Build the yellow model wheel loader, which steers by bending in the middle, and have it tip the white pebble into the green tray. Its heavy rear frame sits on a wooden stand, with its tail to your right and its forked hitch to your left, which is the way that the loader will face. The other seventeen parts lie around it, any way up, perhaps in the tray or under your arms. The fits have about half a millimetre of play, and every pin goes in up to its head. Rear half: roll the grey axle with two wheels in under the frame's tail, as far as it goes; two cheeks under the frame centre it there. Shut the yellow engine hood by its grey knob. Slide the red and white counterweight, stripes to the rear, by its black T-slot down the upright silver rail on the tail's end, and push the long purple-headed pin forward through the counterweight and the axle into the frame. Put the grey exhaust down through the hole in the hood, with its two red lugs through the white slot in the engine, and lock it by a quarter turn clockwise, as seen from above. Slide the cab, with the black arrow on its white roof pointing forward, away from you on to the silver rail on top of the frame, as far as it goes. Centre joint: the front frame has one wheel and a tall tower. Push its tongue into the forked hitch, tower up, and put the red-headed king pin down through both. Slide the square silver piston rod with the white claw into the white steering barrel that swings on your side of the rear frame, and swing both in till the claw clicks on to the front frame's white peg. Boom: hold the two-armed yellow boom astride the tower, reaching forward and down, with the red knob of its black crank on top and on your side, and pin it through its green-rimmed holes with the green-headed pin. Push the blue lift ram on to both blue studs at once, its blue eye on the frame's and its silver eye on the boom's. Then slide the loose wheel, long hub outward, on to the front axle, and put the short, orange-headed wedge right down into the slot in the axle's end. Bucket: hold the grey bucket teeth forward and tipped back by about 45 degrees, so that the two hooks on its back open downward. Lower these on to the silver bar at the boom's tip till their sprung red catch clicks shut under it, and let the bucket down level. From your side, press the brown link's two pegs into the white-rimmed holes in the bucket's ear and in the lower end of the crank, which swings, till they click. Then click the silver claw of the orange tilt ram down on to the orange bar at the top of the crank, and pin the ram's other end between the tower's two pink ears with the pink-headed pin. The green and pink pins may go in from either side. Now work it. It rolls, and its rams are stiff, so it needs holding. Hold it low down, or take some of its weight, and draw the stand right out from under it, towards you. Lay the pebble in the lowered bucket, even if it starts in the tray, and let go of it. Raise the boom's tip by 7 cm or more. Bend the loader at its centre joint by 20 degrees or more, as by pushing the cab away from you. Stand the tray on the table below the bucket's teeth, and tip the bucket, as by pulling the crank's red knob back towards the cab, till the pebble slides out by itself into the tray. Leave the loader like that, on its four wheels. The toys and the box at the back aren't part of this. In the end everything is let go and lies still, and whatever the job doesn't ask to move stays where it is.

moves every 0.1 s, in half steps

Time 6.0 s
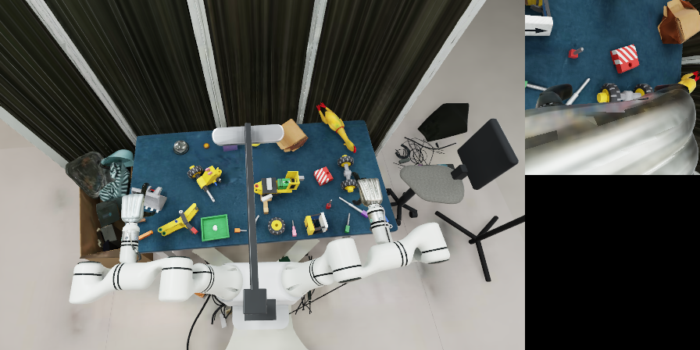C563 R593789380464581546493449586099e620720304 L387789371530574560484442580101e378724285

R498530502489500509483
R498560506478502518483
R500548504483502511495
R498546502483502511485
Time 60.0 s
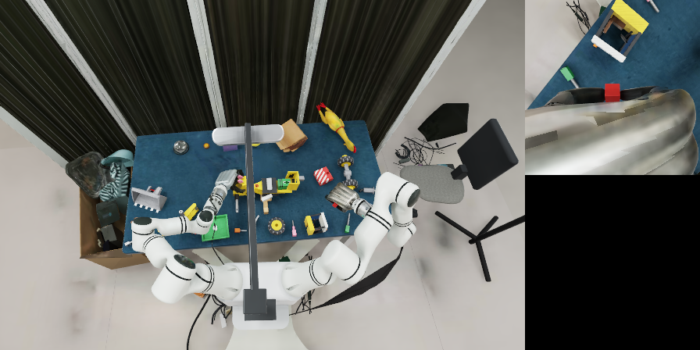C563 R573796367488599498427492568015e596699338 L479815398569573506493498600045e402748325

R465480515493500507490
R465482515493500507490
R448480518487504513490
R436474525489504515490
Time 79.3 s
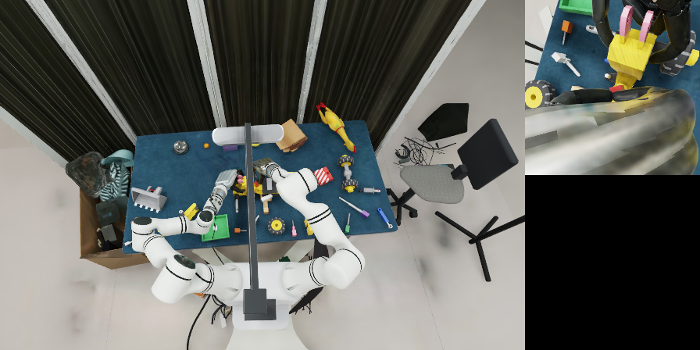C563 R494806398465587465461521590000e527698344 L479815398569573506493498600045e402748325

R496476500
R496492500
R496498498
R496498498
R496498498
R496498500
R496498500
R496498500
R496498500
R496498500
R496498500
R496498500
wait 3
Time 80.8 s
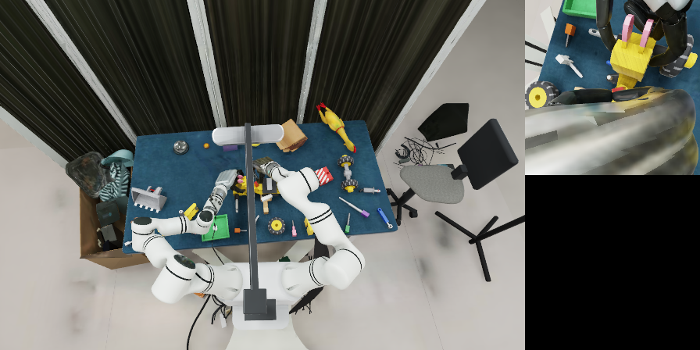C563 R493804398465587464460521589000e529695344 L479815398569573506493498600045e402748325

hold
R526468502499506512514
R552438502500512526508
R570432506499514532507
R566438502499512532507
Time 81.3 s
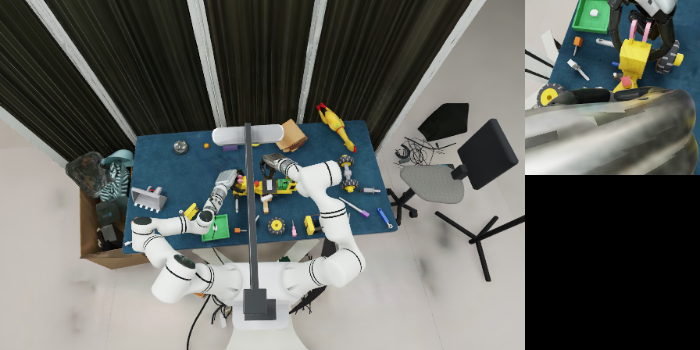C563 R503792398447578467464514592006e544689346 L479815398569573506493498600045e402748325

R566456503499512532510
R564470501499512532508
R568484498498512530511
R564488499497512532509
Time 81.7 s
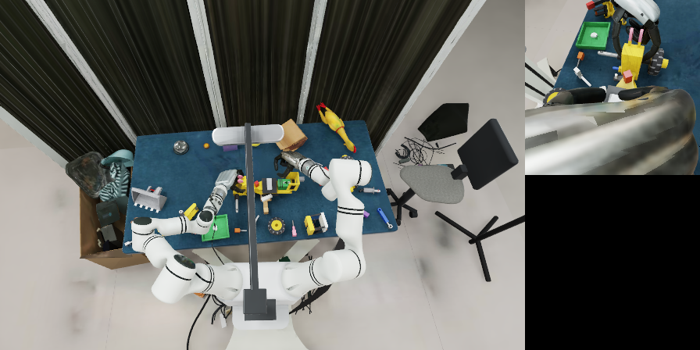C563 R517786399427562472470508595016e565691348 L479815398569573506493498600045e402748325

R566498502499512532511
R566502502499514532509e586552501
R566510498497514532510e581560497
R564512497499512530508
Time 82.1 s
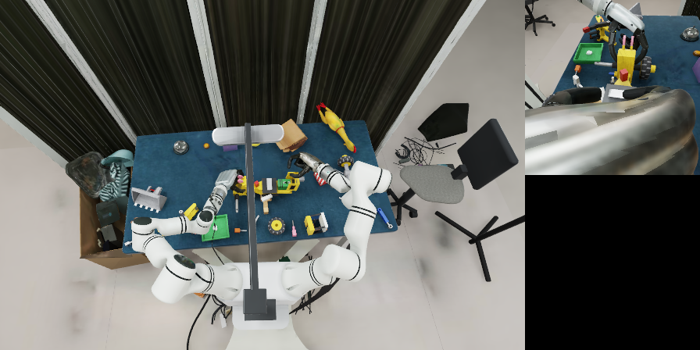C563 R530786400412542480479503598026e581703348 L479815398569573506493498600045e402748325

R564520497499512530508
R564524497499512532506
R562536497498512530505
R558544497498510528500
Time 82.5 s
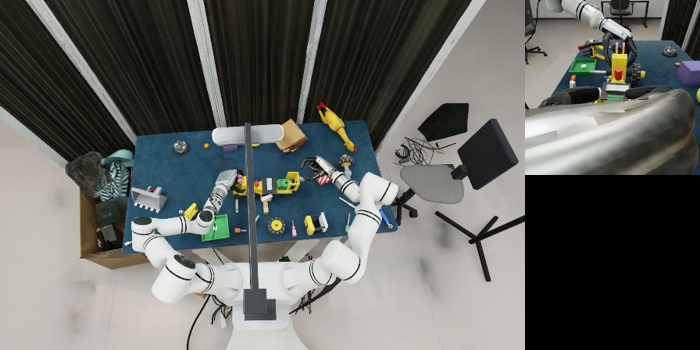C563 R543791401403520488488500599030e591719346 L479815398569573506493498600045e402748325

R537534495500506518500
R529536494501506514500
R526534498499506516500
R528542496497506512500
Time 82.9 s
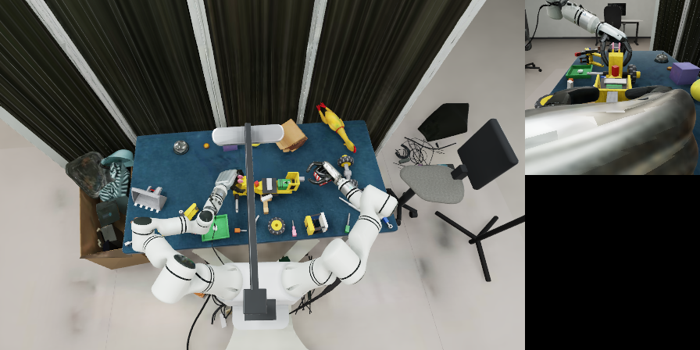C563 R550798400401509493493499600030e595734342 L479815398569573506493498600045e402748325

R522530498499504510500
R516524495499502510500
R504522496501502508500
R494520496500502506500
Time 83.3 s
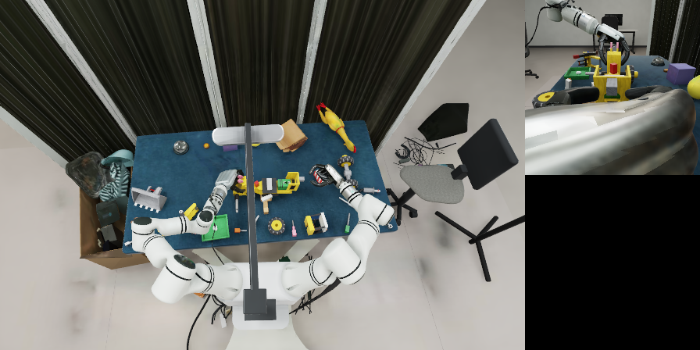C563 R552803400400502495495499600030e595743339 L479815398569573506493498600045e402748325

R492516497500502506500
R494514500500504506500
R492516497500504506500
R494516498500502506500
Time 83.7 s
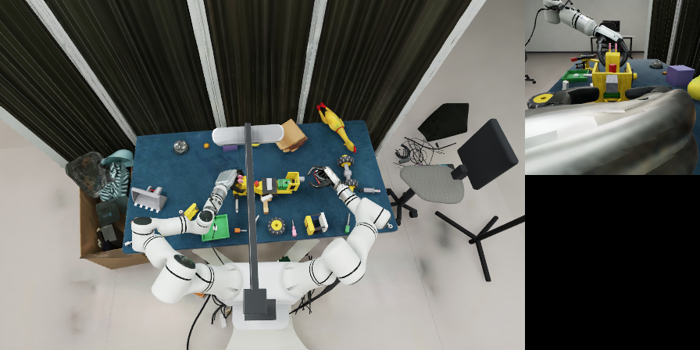C563 R551805400400498496496498600030e594748337 L479815398569573506493498600045e402748325

R496512498
R498506498
hold
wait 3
R494502500
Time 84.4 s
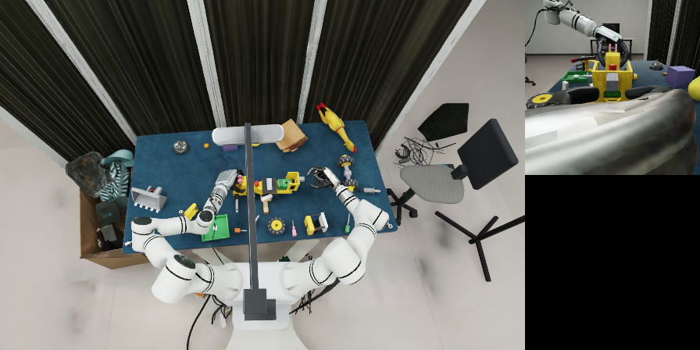C563 R550806400400497497497498600030e593750337 L479815398569573506493498600045e402748325

R490502499
R486500501
R486498501
R488498501
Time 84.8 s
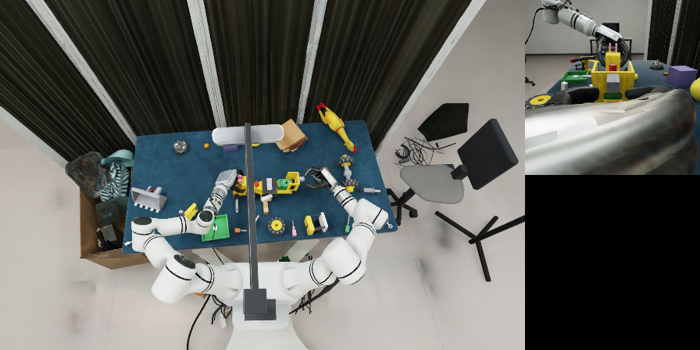C563 R548807400400497497497499600031e593749338 L479815398569573506493498600045e402748325

R490498501
R488498501
R486498501
R488498501
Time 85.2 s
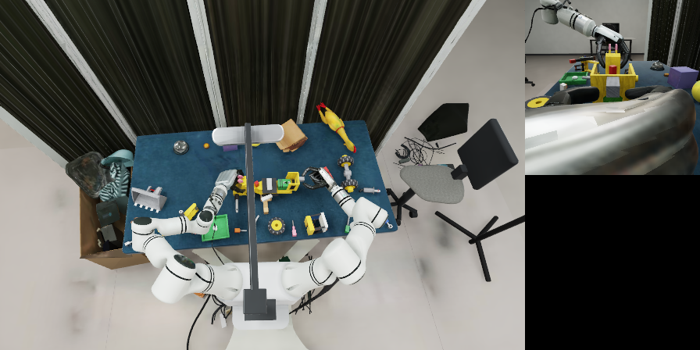C563 R545806400400497497497499600031e592748339 L479815398569573506493498600045e402748325

R488500501
R488500501
R490500501
R494500500
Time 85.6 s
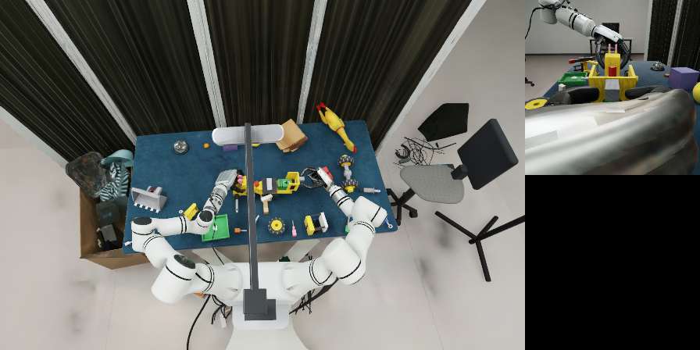C563 R543806400400497497497498600031e591748339 L479815398569573506493498600045e402748325

hold
hold
hold
hold
R500500500500500500466
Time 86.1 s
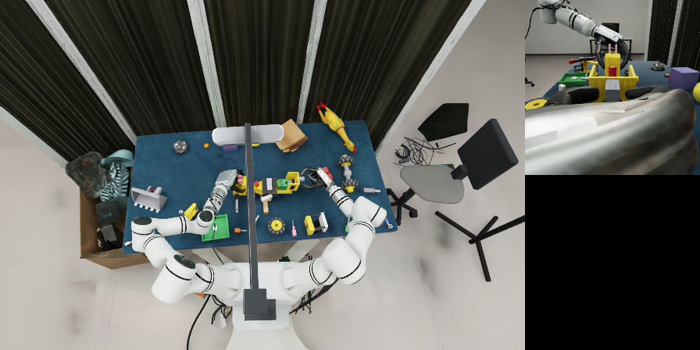C563 R543806400400497497497499600023e591748339 L479815398569573506493498600045e402748325

R500500500500500500466
R500500500500500500490
R500500500500500500490
R500500500500500500490
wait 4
R494494501499500484490
R486488501501500468490
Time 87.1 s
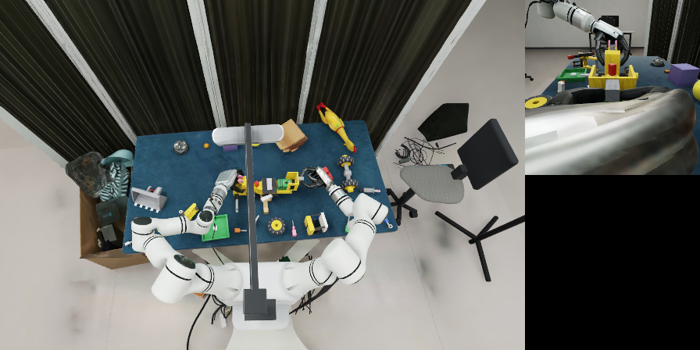C563 R542805400400505497497498600015e592743341 L479815398569573506493498600045e402748325

R484486501499500464490
R484488501499500466490
R482490500499500466490
R482492499499502466490
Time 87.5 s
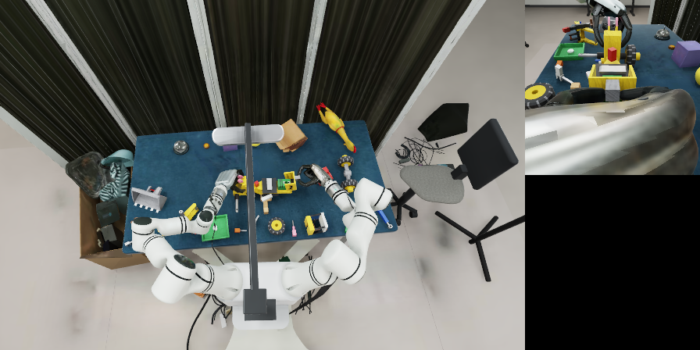C563 R538803400405532497497498600015e589726347 L479815398569573506493498600045e402748325

R482494499499502466490
R482494500499500466490
R480496500497500464490
R480498498497502464490
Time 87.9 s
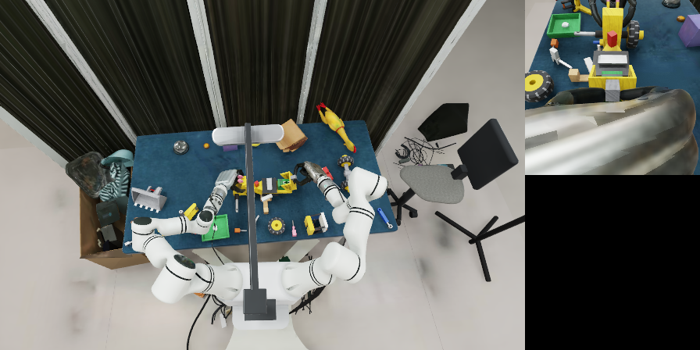C563 R534802400418557498496498600015e581714351 L479815398569573506493498600045e402748325

R480500498499502466490
R482500499499502466490e447460510
R482502499499502466490e441464507
R480504498499502466490
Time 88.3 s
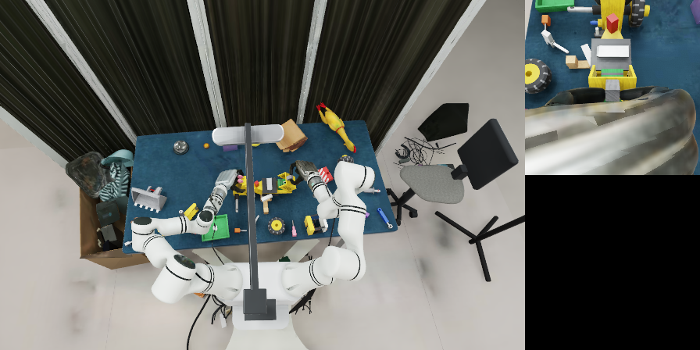C563 R530802400436577498495498600015e568705353 L479815398569573506493498600045e402748325

R480506498499502464490
R482506499499502464490
R482508499499502466490
R482510499499504466490
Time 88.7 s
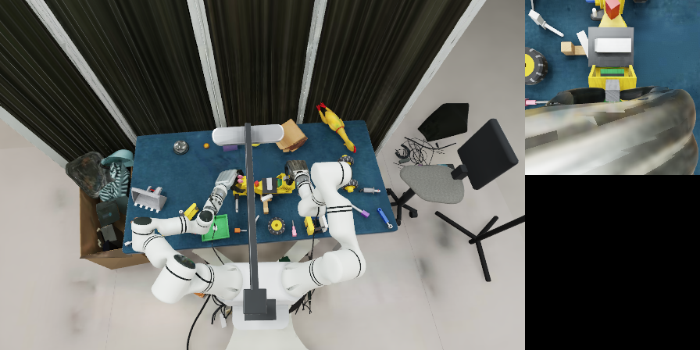C563 R525803400459591499495499600015e550701352 L479815398569573506493498600045e402748325

R484512499499504464490
R484512499499502464490
R486512499501502466490
R488514497501504468490
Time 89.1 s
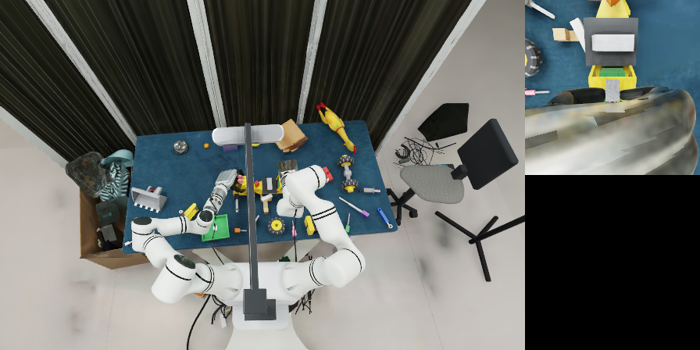C563 R522805400485599500495500600015e532700348 L479815398569573506493498600045e402748325

R494510498500504480490
R496508498499504484490e475512490
R494510500500502478490e469518487
R496508498499502486490
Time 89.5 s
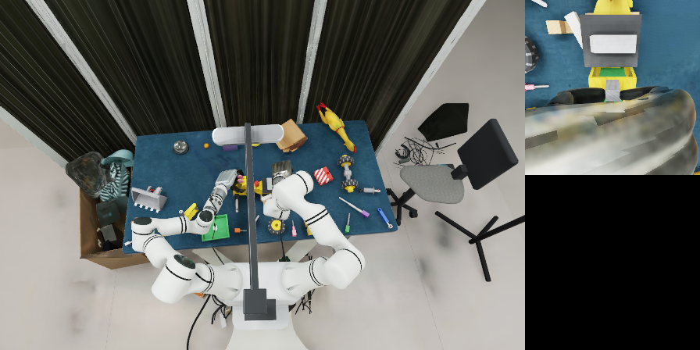C563 R520807400500600500495500600015e524703344 L479815398569573506493498600045e402748325

R498508498501502488490
R498510500499502484490
R498508498499502486490
R498508498501502490490
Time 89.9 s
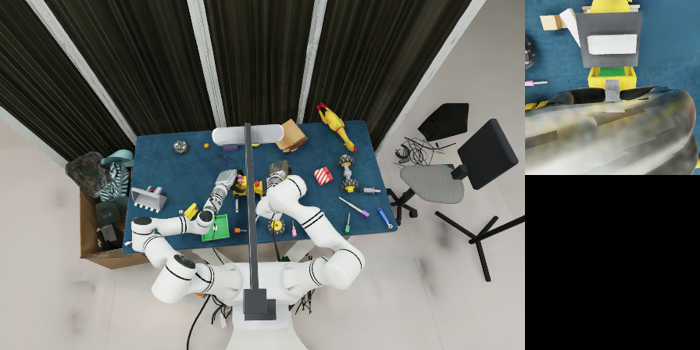C563 R519807400510599501496500600015e520705342 L479815398569573506493498600045e402748325

R500508496
R498508496
R498508496
R498508496
R499508494
R499508494
R498508496
R498508496
R499508494
R499508494
R498508496496500502515
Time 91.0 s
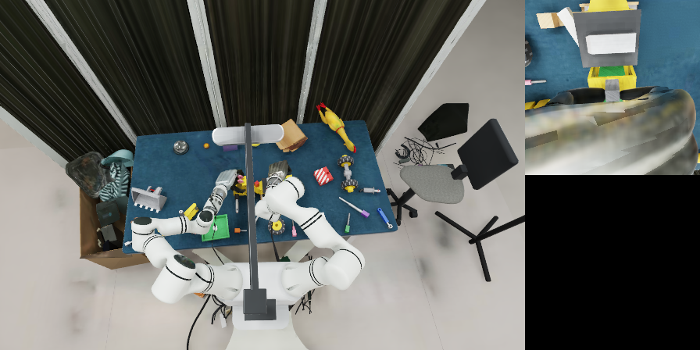C563 R519808400512599502497499600015e518706341 L479815398569573506493498600045e402748325

R498508496496500502515
R499508494496500502510
R500504496
hold
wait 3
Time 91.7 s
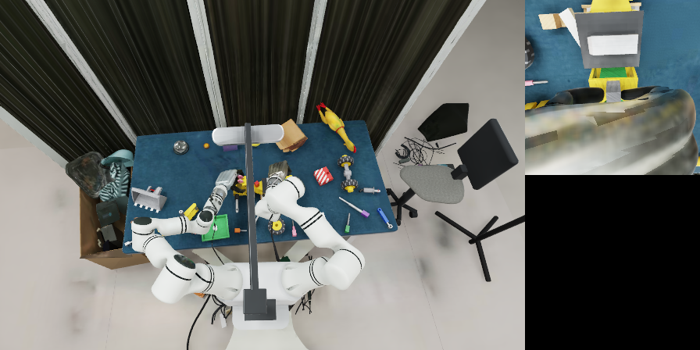C563 R519808400511599500496500600019e519706341 L479815398569573506493498600045e402748325

R498486498
R496468498
R492456501
R490454503
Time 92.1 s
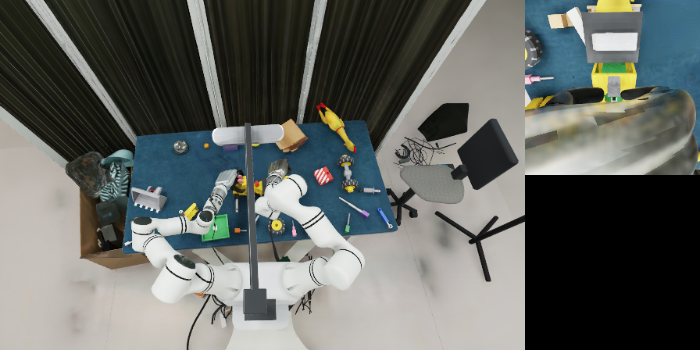C563 R519802399512599499497501600019e520701341 L479815398569573506493498600045e402748325

R494472503
R498490504
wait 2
R500496502
R500496502
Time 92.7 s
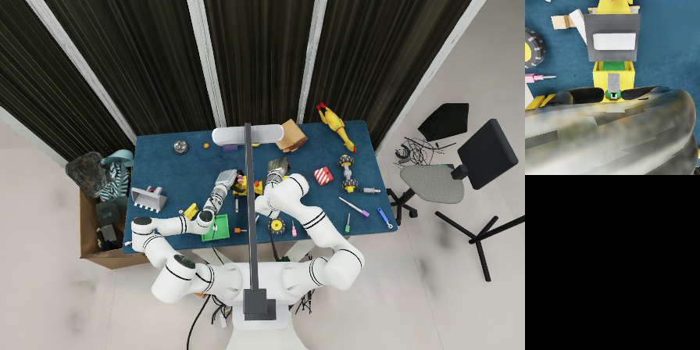C563 R518800399511599499497501600019e520699340 L479815398569573506493498600045e402748325

R498496502
R498496504
R498498504
R500498502
hold
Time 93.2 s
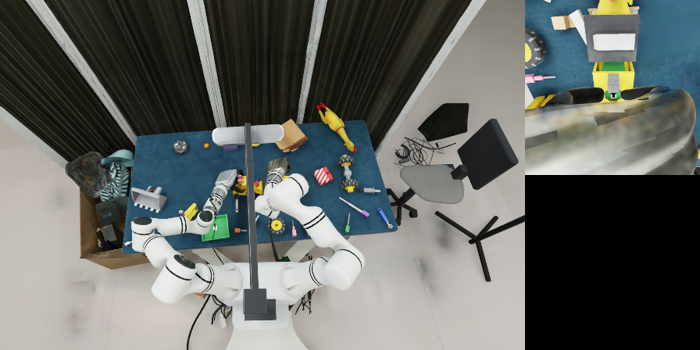C563 R518800399511599499497501600020e520698340 L479815398569573506493498600045e402748325

hold
R500496504
R500496504
R500498504
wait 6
R521488508501486492505
R543476516499470486505
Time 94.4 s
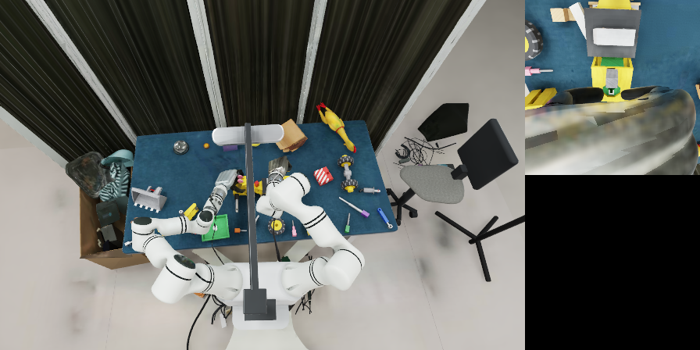C563 R521799400515599500489501599021e523697341 L479815398569573506493498600045e402748325

R551474518499466484507
R549478516499466484506
R549486512497466484507
R549492512497466484506
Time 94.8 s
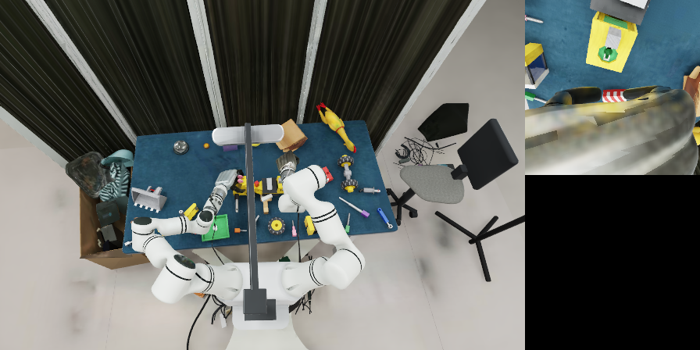C563 R531795404526596505465505593026e533692344 L479815398569573506493498600045e402748325

R550498506497464484507
R550500504497464486506
R552502502499466486507
R552506500499466484506
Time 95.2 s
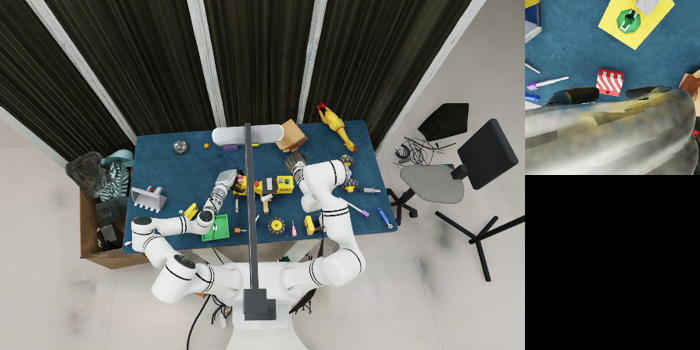C563 R542795404535593512443511581031e547691348 L479815398569573506493498600045e402748325

R552510496497466484508
R553510494497466484507
R557514491497466484507
R557518489497466484506
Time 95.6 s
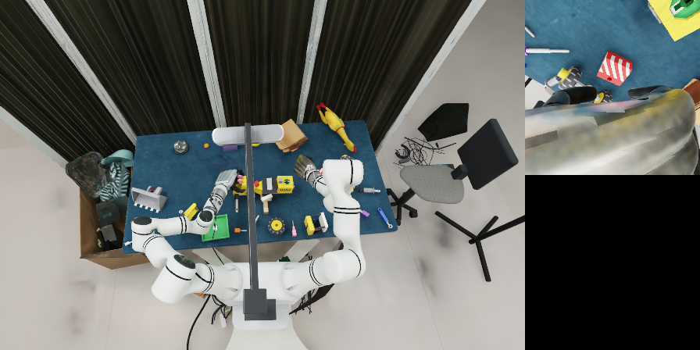C563 R553797403541589520426520564037e560692349 L479815398569573506493498600045e402748325

R559520487497466484507
R560520483499466484506e562514497
R564522481499466484506e560518497
R564524481497466484505
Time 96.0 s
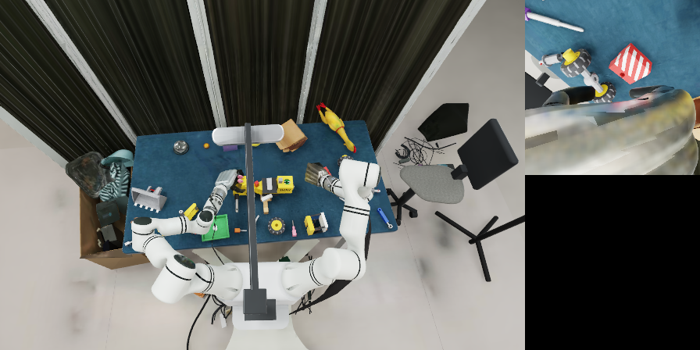C563 R566802400545584530415530544041e572695349 L479815398569573506493498600045e402748325

R564526481497466484500
R564528479499468486500
R542520481499478490500
R540522481497480492500
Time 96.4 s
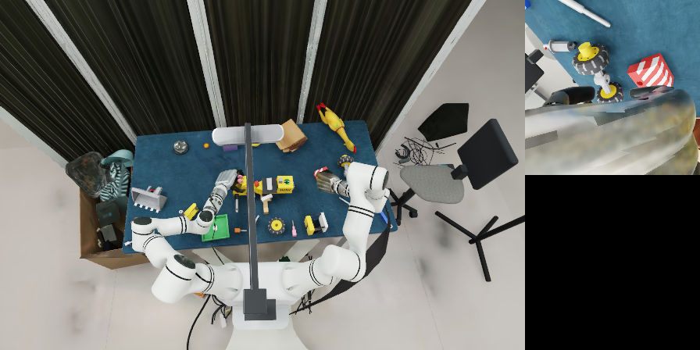C563 R577807397546580539411538526041e578701349 L479815398569573506493498600045e402748325

R548526484499474490500
R550528480497480490500
R542530481499480492500
R546532484499478490500
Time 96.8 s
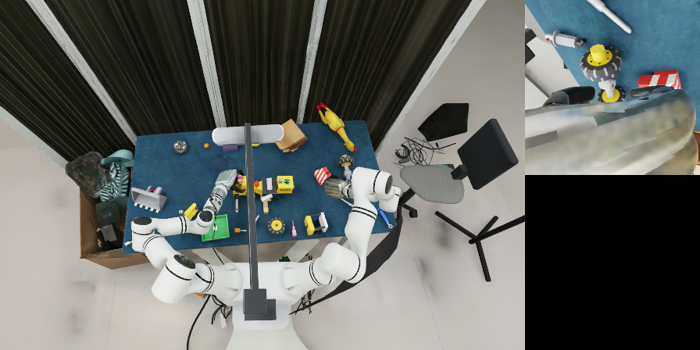C563 R587812394545576546411545511041e583708349 L479815398569573506493498600045e402748325

R550534478497480490500
R527518488499488494500
R520518496498492498500
R520522504500494498500
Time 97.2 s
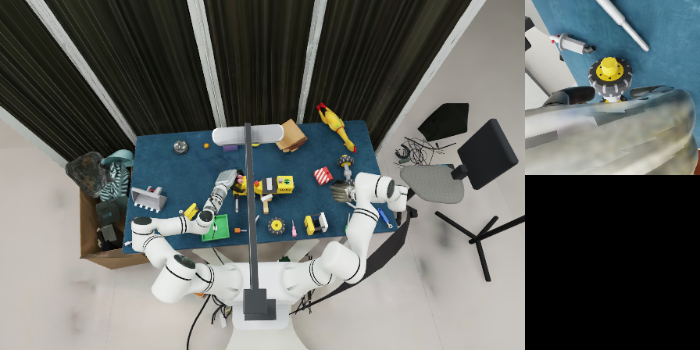C563 R594817393544575550413549503041e587715349 L479815398569573506493498600045e402748325

R520524502500496498500
R514518501500496498500
R512514503
R510512503498496500500
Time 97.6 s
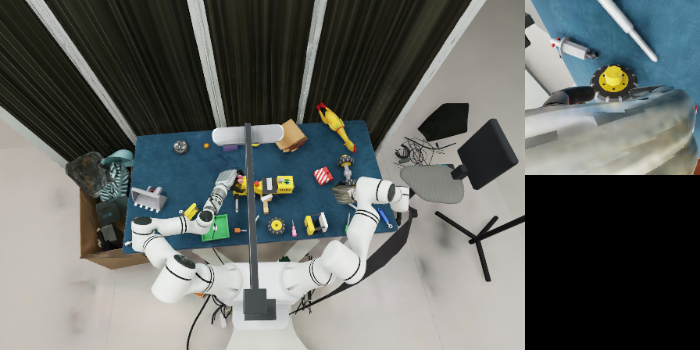C563 R597821394544574551414550500041e589720348 L479815398569573506493498600045e402748325

R508510503
R508510501500496498500
R510512499
R508508501
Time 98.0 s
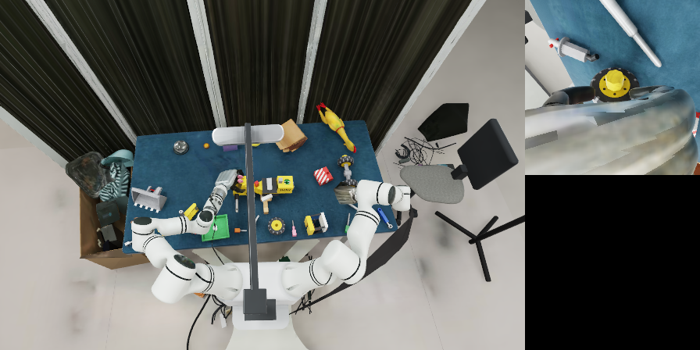C563 R599823394543574552414551498041e590723347 L479815398569573506493498600045e402748325

R504504500
hold
hold
hold
R502504500
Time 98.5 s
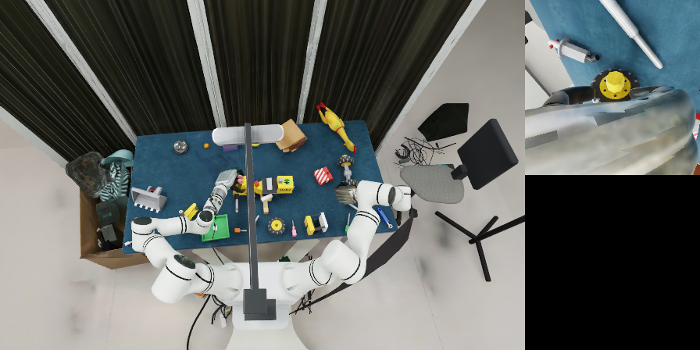C563 R599823394543574551414551498041e591724347 L479815398569573506493498600045e402748325

R504510504
R505512506
R505512506
R503510506
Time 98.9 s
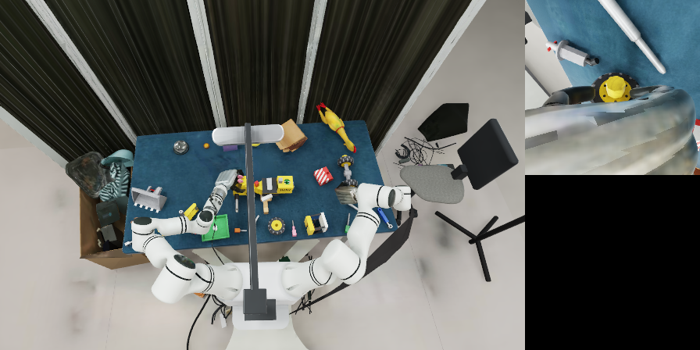C563 R601826395543574551414552498041e592727346 L479815398569573506493498600045e402748325

R503510508
R503510508
R503510508
R503510508
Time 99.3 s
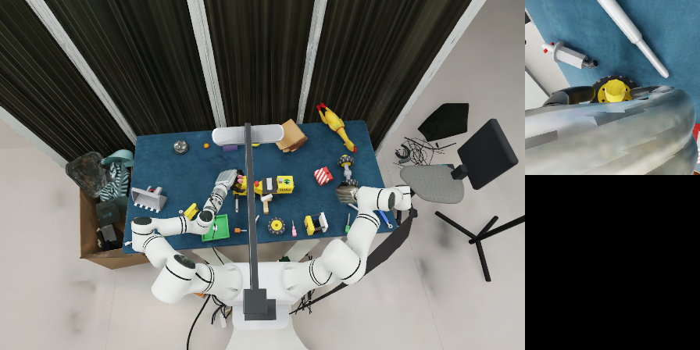C563 R602828397543574551414551498041e593731345 L479815398569573506493498600045e402748325

R503508506
R503508506
R503510508
R503508506
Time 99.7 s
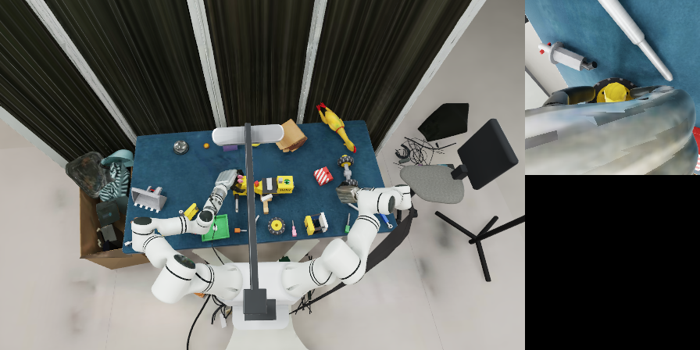C563 R603830398543574551414551498041e594734343 L479815398569573506493498600045e402748325

R502504502
hold
hold
hold
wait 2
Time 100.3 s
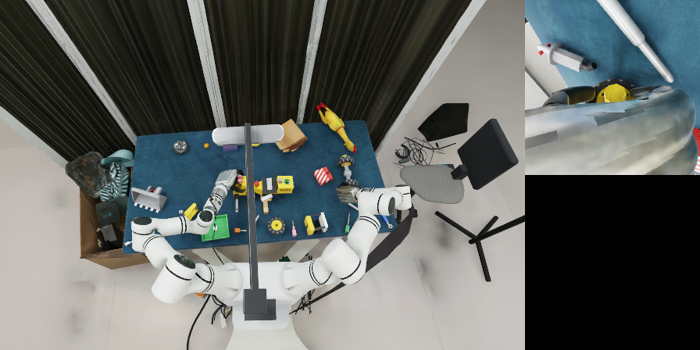C563 R603830398543574551414551498041e594735343 L479815398569573506493498600045e402748325

R498500502500500502460
R498500502500500502460
R500500500500500500483
R500498500500500500482
